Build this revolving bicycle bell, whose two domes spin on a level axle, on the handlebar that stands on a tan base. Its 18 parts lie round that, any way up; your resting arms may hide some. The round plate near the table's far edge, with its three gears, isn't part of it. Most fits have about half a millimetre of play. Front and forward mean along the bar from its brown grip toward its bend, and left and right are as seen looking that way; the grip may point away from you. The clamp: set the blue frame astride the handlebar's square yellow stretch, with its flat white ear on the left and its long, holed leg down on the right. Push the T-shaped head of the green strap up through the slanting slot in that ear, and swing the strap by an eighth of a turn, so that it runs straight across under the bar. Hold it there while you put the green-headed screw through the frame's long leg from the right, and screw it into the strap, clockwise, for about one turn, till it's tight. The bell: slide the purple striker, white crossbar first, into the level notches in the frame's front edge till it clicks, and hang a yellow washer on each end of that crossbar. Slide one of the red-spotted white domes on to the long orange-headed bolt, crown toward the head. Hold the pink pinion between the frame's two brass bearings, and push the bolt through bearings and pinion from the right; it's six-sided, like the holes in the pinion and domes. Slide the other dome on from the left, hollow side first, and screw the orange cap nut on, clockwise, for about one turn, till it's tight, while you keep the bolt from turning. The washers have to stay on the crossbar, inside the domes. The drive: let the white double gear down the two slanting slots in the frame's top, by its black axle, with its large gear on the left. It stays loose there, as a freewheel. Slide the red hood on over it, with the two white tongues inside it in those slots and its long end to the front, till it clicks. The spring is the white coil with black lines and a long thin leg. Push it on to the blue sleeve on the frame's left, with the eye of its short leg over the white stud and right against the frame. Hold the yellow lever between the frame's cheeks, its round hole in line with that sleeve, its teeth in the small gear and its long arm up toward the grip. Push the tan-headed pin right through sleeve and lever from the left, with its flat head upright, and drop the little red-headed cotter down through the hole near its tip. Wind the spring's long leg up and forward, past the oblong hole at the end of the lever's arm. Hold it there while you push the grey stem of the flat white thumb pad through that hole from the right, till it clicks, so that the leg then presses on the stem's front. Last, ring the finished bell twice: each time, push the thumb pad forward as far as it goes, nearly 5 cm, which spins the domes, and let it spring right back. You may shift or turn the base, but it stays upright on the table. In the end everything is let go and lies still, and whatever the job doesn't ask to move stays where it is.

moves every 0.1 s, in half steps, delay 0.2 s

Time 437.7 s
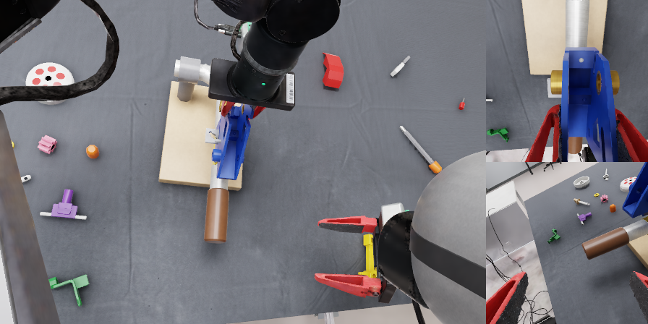C566 R553616263408538514527533590073 L527617310500600500600500495031

hold
hold
L498500500
L496500500
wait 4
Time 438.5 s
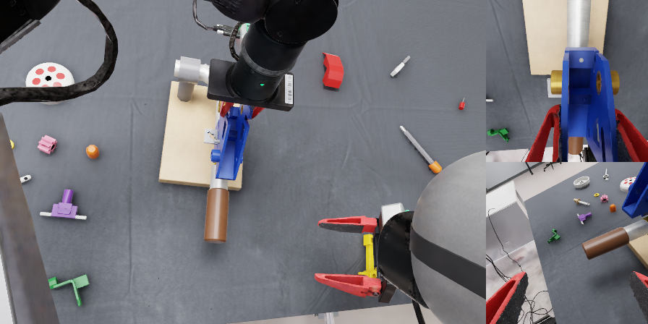C566 R553616263408538514527533590073 L526617310500600500600500495031

L498504500
L498508500
L500508500500502502490
L500508500
L500508500
L498508500
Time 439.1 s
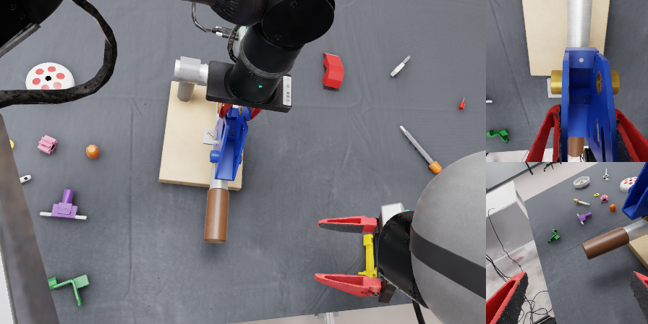C566 R553616263408538514527533590073 L526619310500600500600500495031

L498506500
L498506500
L498506500
L500506500
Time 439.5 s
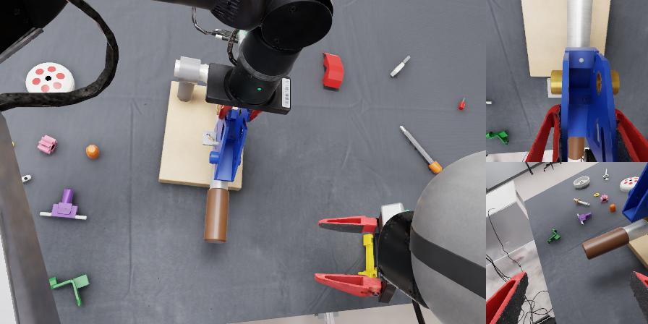C566 R553616263408538514527533590073 L526620310500600500600500495031

L500506500
L500506500
hold
L498504500
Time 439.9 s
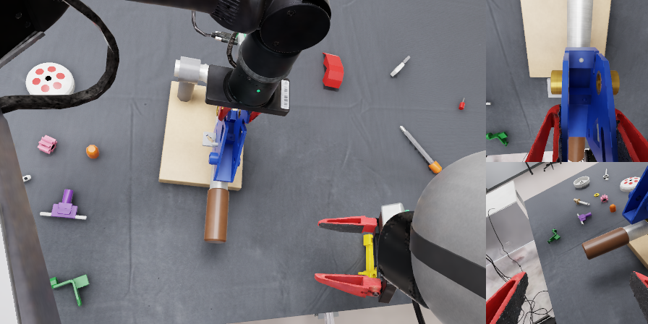C566 R553616263408538514527533590073 L526621310500600500600500495031

L498504500
L498506500
L500504500
L500506500
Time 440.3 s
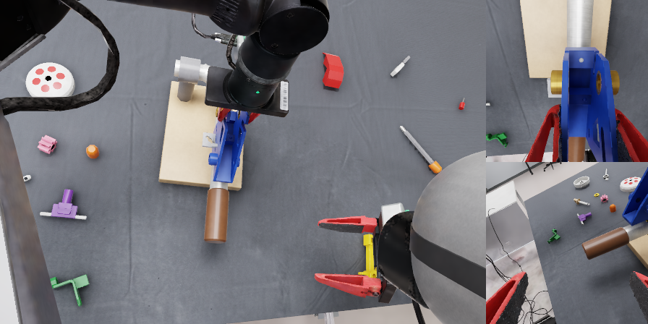C566 R553616263408538514527533590073 L526622310500600500600500495031

L500504500
hold
hold
hold
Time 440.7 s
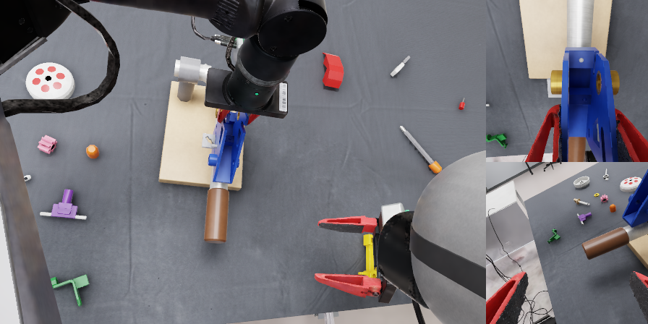C566 R553616263408538514527533590073 L526623310500600500600500495031

hold
L498502500
L498504500
L498506500
L500506498
L500506498
L500504500
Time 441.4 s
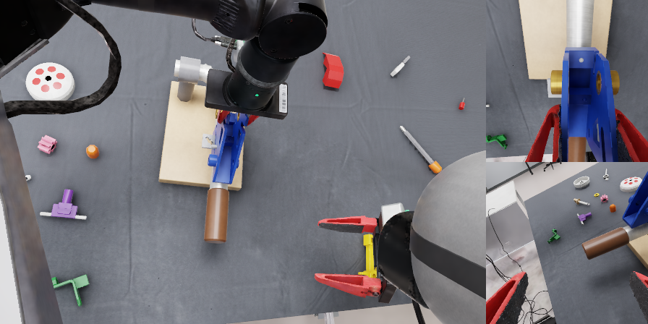C566 R553616263408538514527533590073 L527623310499600500600501494031

L500504500
L500506500
L500506498
L500506498
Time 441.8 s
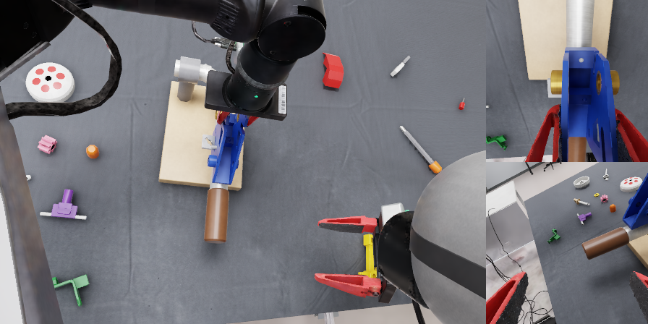C566 R553616263408538514527533590073 L527624310499600501600501494031

L500508498
L500508500
L500506500
L500506500
L500506500
L500508500
L500508500
L500506500
L500506498
L500506498
L500506500
L500506500
L500506498
L500506498
L500506498
L500502498500502500514
L500500498500502500510
L500498498500500500507
L504490498
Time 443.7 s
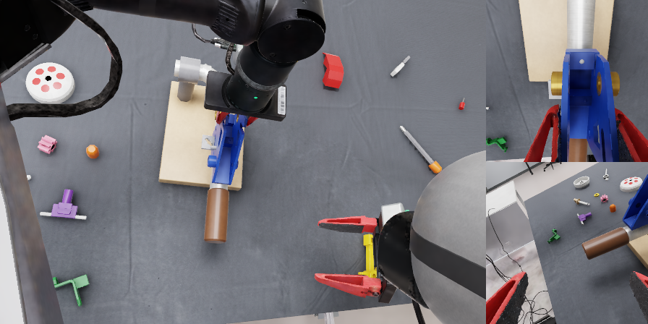C566 R553616263408538514527533590073 L526626311498600501600502494040

L504478498
L506468498
L506460500
L506460498
L506460498
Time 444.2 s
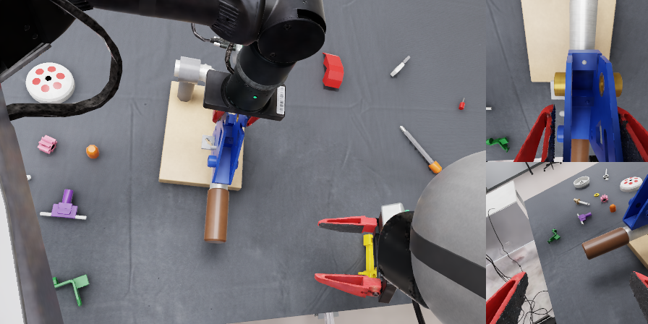C566 R553616263408538514527533590073 L526623311498600502600502494040

L506460498
L504470498
L504482498
L506488494
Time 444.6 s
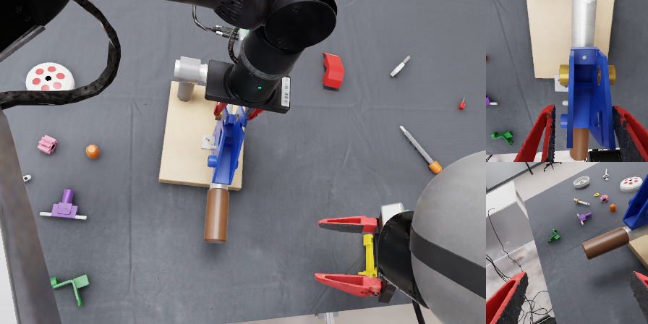C566 R553616263408538514527533590073 L526618311497600502600503494040

L506488494
L506488494
L506488494
L504492498
L504496498
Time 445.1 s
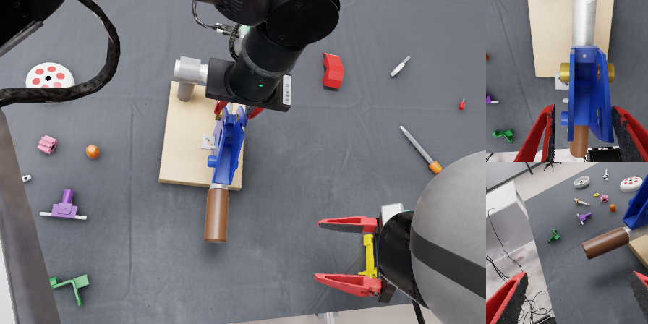C566 R553616263408538514527533590073 L526617311498600502600502494040

hold
hold
hold
hold
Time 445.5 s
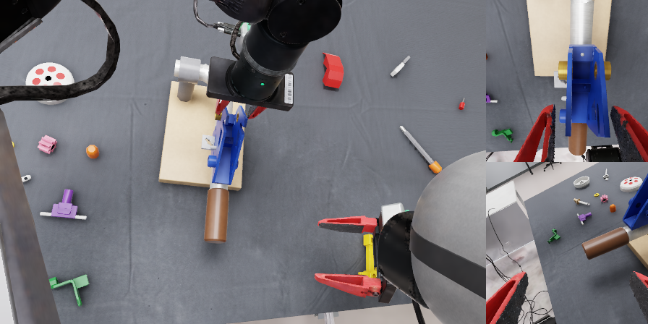C566 R553616263408538514527533590073 L526617311498600502600502494040

hold
L500488500
L500476500
L500468502
L500468502
L500468502
L500474502
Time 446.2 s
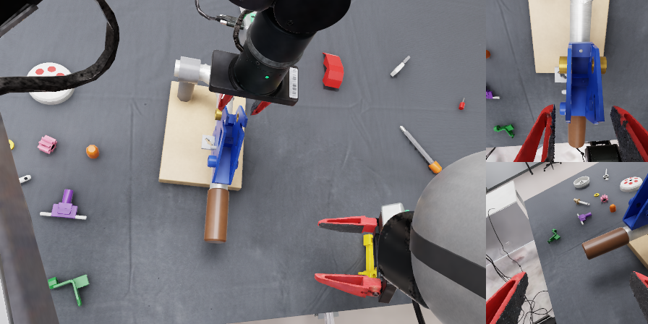C566 R553616263408538514527533590073 L526612310498600501600502494040

L500474502
L500472500
L500468502
L500468502
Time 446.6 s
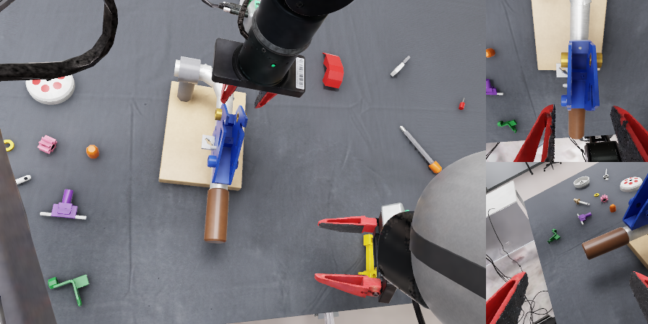C566 R553616263408538514527533590073 L526606310498600501600502494040

L500470502
L500470502
L500474502
L500474502
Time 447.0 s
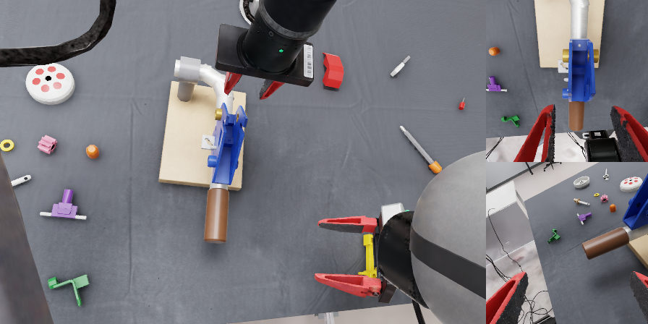C566 R553616263408538514527533590073 L526600311498600501600502494040

L498472500
L498470500
L498468502
L498476502
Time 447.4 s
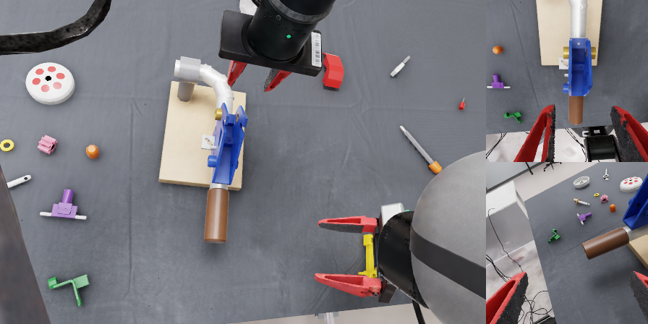C566 R553616263408538514527533590073 L526595310499600501600501494040

L498488502
hold
hold
hold
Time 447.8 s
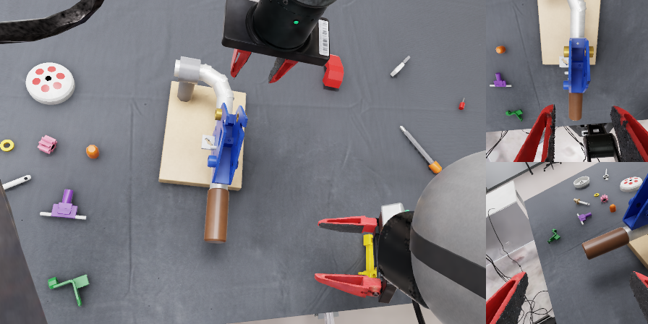C566 R553616263408538514527533590073 L526592311499600502600501494040

L494506500500502502500
L480524503500508500500
L462552503500518500500
L440584502498522498500
L424606494498528498500
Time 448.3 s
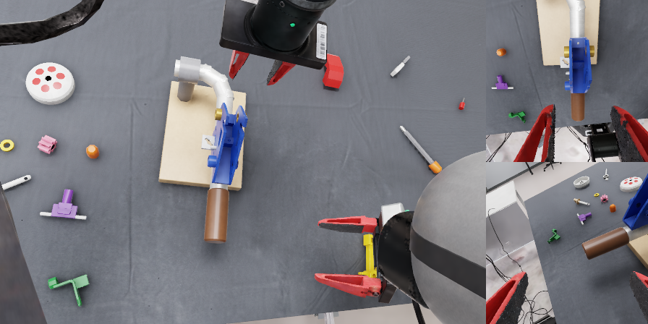C566 R553616263408538514527533590073 L524595311499600502599501486040

L411624483498532498500
L402636465498536498500
L398644444496540498500
L397644424496542498500
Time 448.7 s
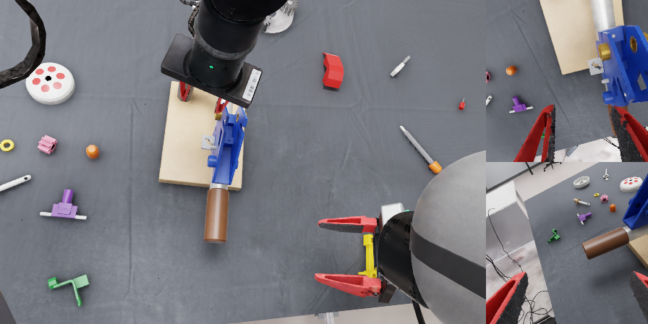C566 R553616263408538514527533590073 L508618308500600502592501461040

L401638406498542498500
L406626389498542500500
L413608375496542500500
L423588370496540500500
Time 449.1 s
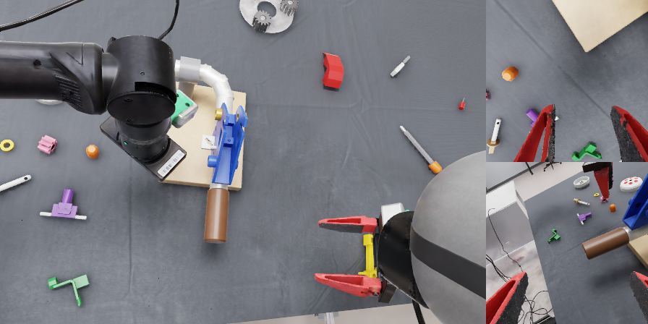C566 R553616263408538514527533590073 L491644292501600502573500431040

L431568371498536502500
L443548377498534502500
L454532390498530502500
L462518411500524502500
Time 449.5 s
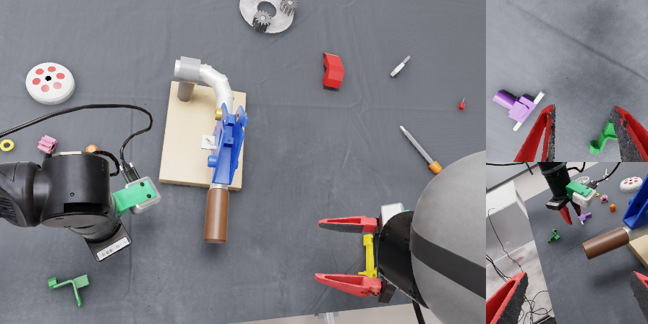C566 R553616263408538514527533590073 L478658268501600500549500413040

L473510432500518500500
L483504459500510500500
L491502481
L496500496
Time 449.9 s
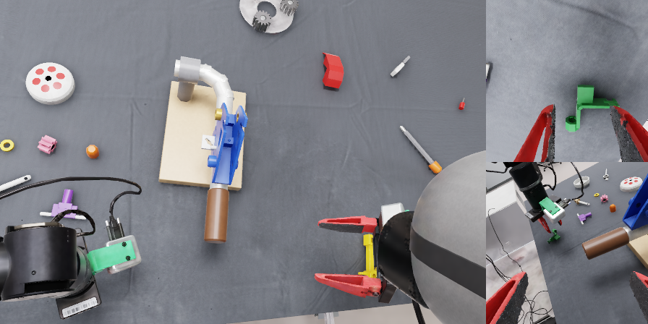C566 R553616263408538514527533590073 L473660255501600500536499407040

hold
hold
hold
L500510500500500500494
L500520500500500500494
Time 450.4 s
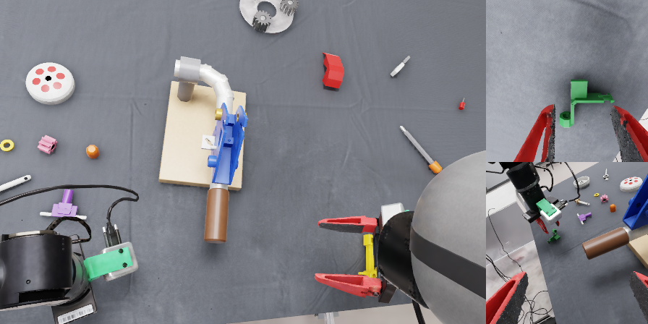C566 R553616263408538514527533590073 L473660254501600500536499407040

L500524502
L500522502
L502520502
L504518500
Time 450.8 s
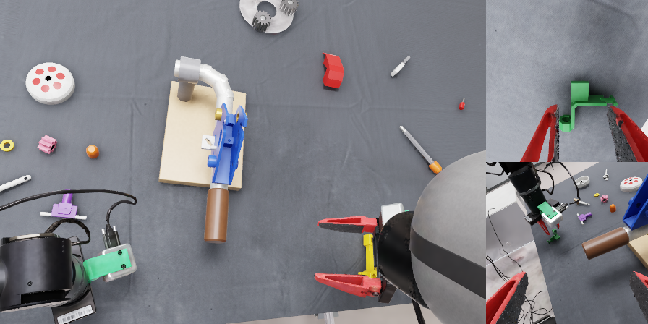C566 R553616263408538514527533590073 L472664254501600500536500407035

L504516500
L502516500
L502516502
L502514502
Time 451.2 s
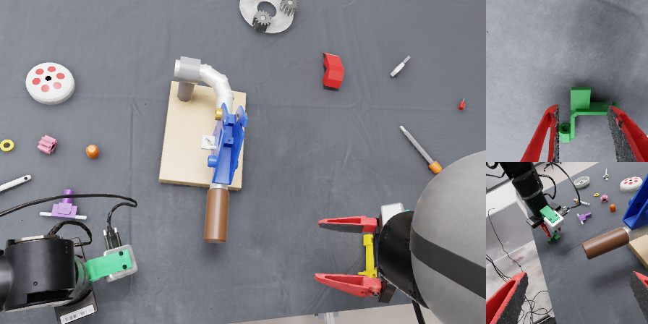C566 R553616263408538514527533590073 L473666254501600500536499407035

L502512502
L502510502
L502510500
L502508500
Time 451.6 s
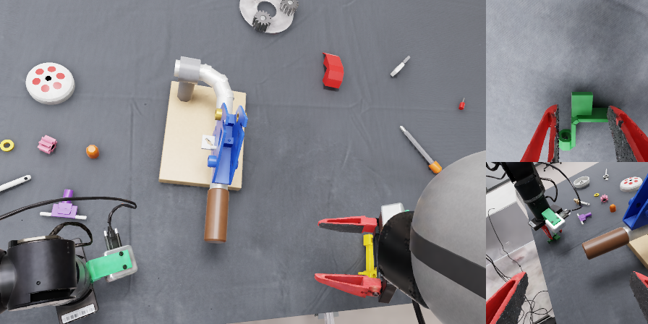C566 R553616263408538514527533590073 L473669254501600500536499407035

L502508502
L502508502
L502508502
L502508502
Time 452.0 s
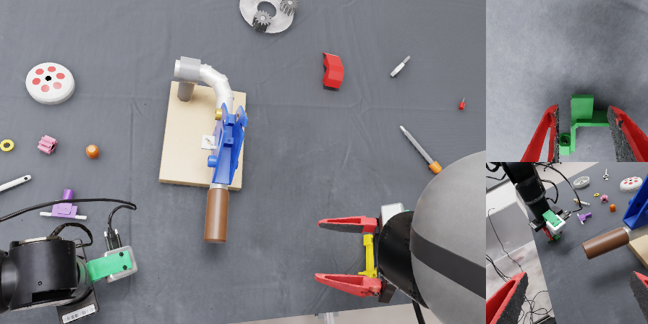C566 R553616263408538514527533590073 L473670254501600500536499407035

L502508502
L502508502
L502506502
L502506502
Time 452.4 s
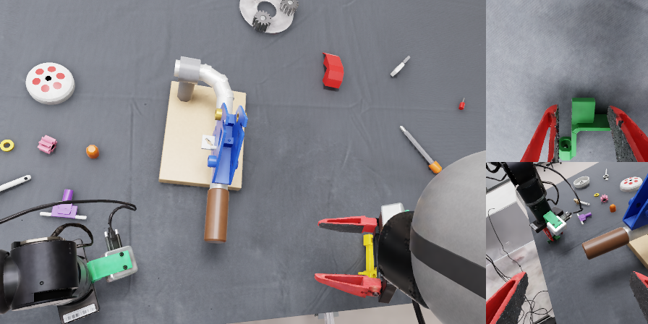C566 R553616263408538514527533590073 L473671254501600500536499407035

L502508502
L502508502
L502508500
L502506502
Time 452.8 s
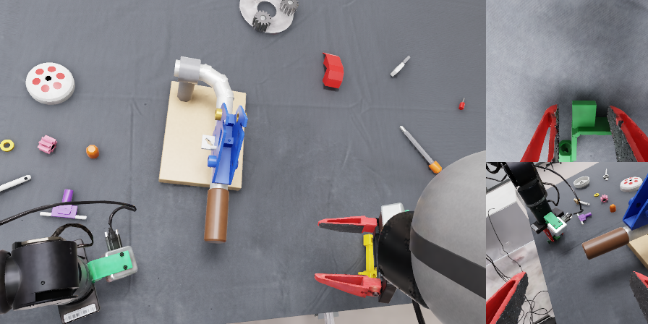C566 R553616263408538514527533590073 L473672254501600500536499407035

L502506502
L502504502
hold
hold
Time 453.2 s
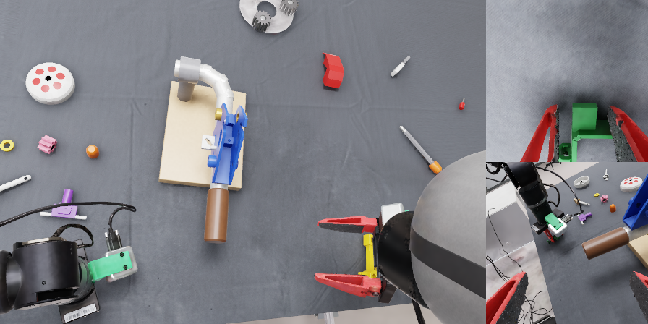C566 R553616263408538514527533590073 L473673254501600500536499407035

hold
L502502500502500498465
L502500500502500498465
L500500498500500500480
L500500500500500500484
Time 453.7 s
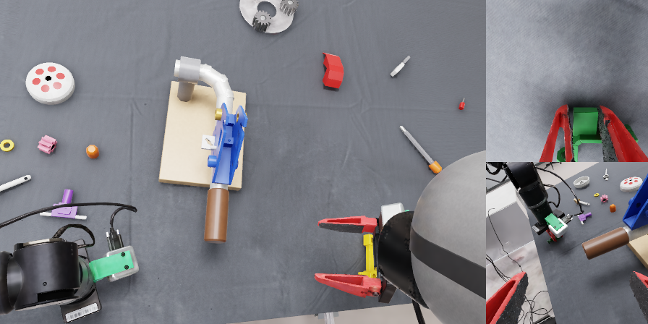C566 R553616263408538514527533590073 L473673255502600501535500407016

L498500498500500500484
L498500498500500500484
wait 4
L502488500
L504476502500498498490
L504468504
L501464508500496498490
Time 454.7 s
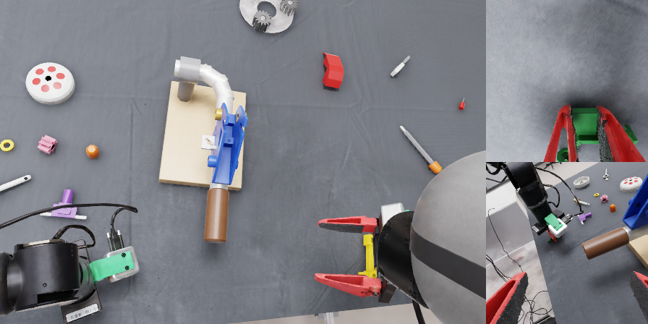C566 R553616263408538514527533590073 L474672254503600501535500406016

L502464506500496498490
L500468506
L505470508502494494490
L511472511503490488490
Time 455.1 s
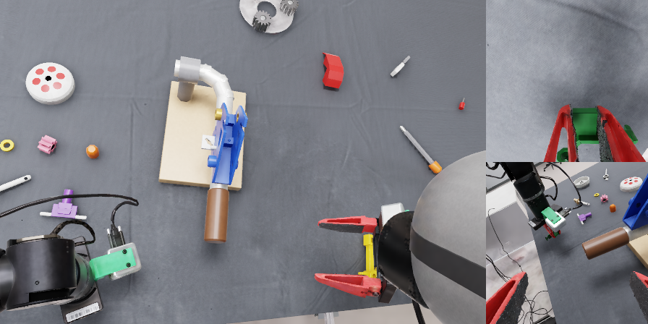C566 R553616263408538514527533590073 L475666255505600501537499407016

L513472511505490486490
L513470511503490486490
L513472509503490486490
L513474513505490488490
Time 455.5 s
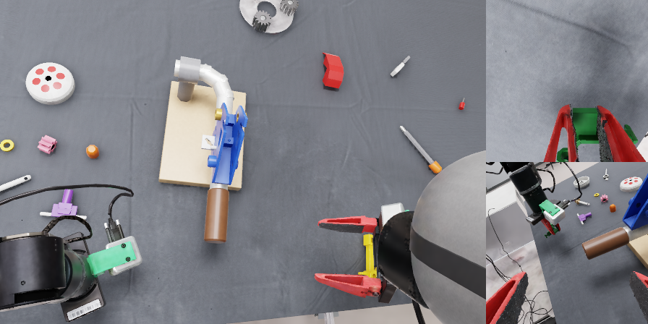C566 R553616263408538514527533590073 L478661256513599503542497409016

L513474509503490488490
L517472511503490486490
L517472513503490486490
L513476511503492488490
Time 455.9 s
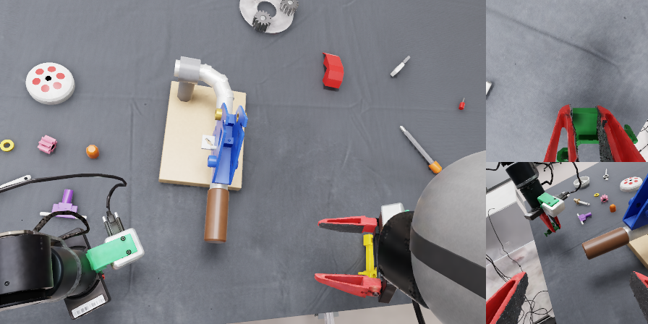C566 R553616263408538514527533590073 L481657258522597507547495412016

L515476509503492488490
L517476509503490486490
L519474511503490486490
L517474511501488486490
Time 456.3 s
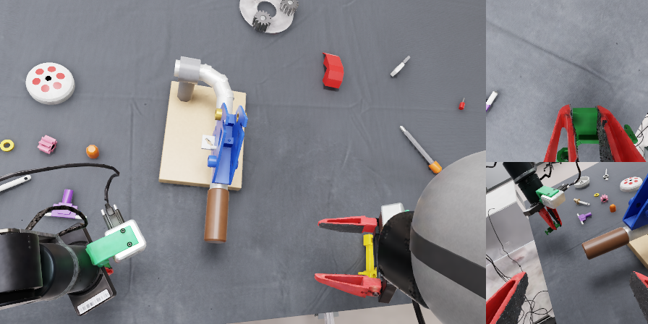C566 R553616263408538514527533590073 L485653260530595510552493415016

L515476511503490486490
L515476511503492488490
L517474511503490488490
L521474514503490486490
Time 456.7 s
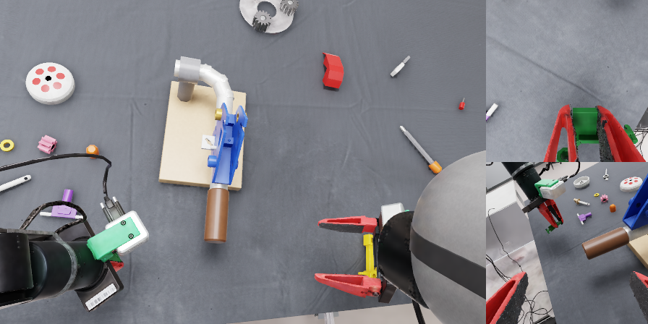C566 R553616263408538514527533590073 L488649262538592514556489418016

L519474511505490486490
L515476511505492488490
L515476513505492488490
L517474515505490486490
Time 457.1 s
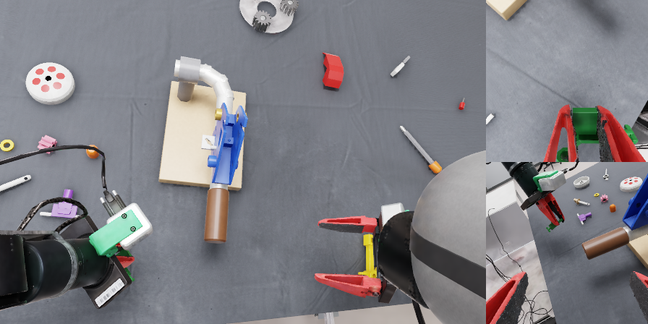C566 R553616263408538514527533590073 L492645263545587518560485422016

L519474515505492486490
L517474515505492486490
L515476513505492488490
L515476511505490488490
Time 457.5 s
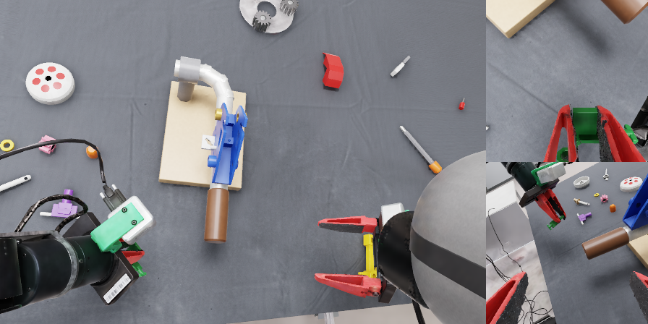C566 R553616263408538514527533590073 L496640265552582522563480425016

L519474513505490486490
L521474512503492484490
L519474511503492484490
L515480509505492488490
